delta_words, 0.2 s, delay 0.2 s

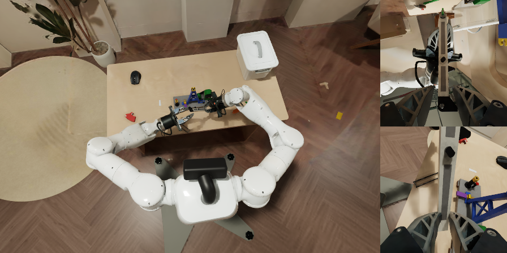R 84 1121 505, -65 76 4, -29 -29 91, 17. L -5 1036 451, 91 -16 39, -41 -16 90, 26. Camera 1280, 0 94 33, 100 0 0

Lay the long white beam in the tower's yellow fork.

R close 17 L right 11 away 5 tipaway 0 open 1
